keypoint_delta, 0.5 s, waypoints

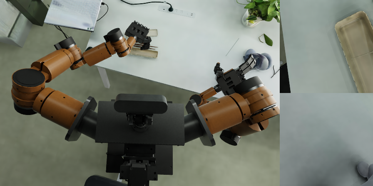R 560 1132 461, 3 62 78, -100 0 4, 150, tips -94 -46 167, -184 -207 115, -160 -231 112, -38 -91 42, -19 -109 35. L -1 1208 655, -9 94 -33, -26 30 92, 75, tips -96 69 153, -120 143 147, -96 166 151, -37 90 42, -19 109 35. Camera 1248, -1 97 24, 100 1 0

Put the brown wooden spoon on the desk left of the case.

Rt500500500i500500501m500500500r500500500l500500500 L469501506501498497499501505t500500500i500500500m500499500r499500499l500500499
